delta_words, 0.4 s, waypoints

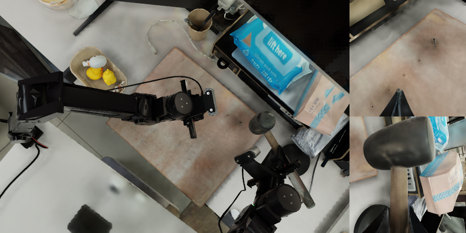R 272 877 67, 33 50 80, 52 -81 29, 20. L 99 970 204, 75 63 19, 17 10 -98, 1. Camera 1022, 0 98 18, 100 0 0

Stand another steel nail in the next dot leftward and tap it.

R right 0 tipaway 0 close 20 L right 23 down 3 near 7 tipnear 1 ccw 4 tipright 10 close 1
